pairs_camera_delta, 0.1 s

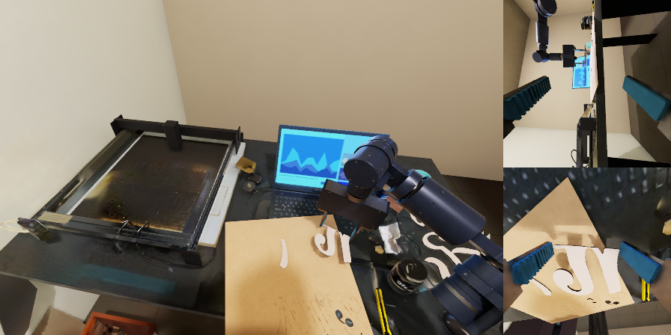R 254 183 711, -5 72 69, 89 35 -30, 84. L -88 459 498, 69 -55 47, 2 67 75, 92. Base. Camera 687, 1 -75 -66

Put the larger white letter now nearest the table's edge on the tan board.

R: position x=-24 y=+3 z=+16 rotation rx=+1.8 ry=-5.6 rz=-7.3 grip=-11 | L: position x=+0 y=+0 z=+0 rotation rx=+0.0 ry=+0.0 rz=-0.1 | base forward=+0 left=+0 turn_left=+0.0
